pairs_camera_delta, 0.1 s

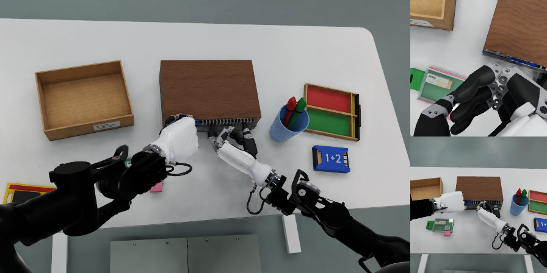R 63 -28 936, -16 -66 73, -98 1 -20, 74, tips -45 107 189, -40 194 200, -49 123 148, -68 130 138, -87 137 128. L -77 14 860, -26 11 96, 91 -31 28, 39, tips 36 108 189, 38 182 200, 43 125 148, 65 130 140, 85 134 133. Camera 911, 17 -35 -92

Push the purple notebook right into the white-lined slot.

R: position x=-1 y=-7 z=+0 rotation rx=+0.2 ry=-0.1 rz=+0.0 grip=+5 thumb thumb_x=+0 thumb_y=+1 thumb_z=+0 index index_x=+0 index_y=-1 index_z=+0 | L: position x=+0 y=+0 z=+0 rotation rx=+0.0 ry=+0.0 rz=+0.1 grip=+5 thumb thumb_x=+0 thumb_y=+0 thumb_z=+0 index index_x=+0 index_y=-1 index_z=+0
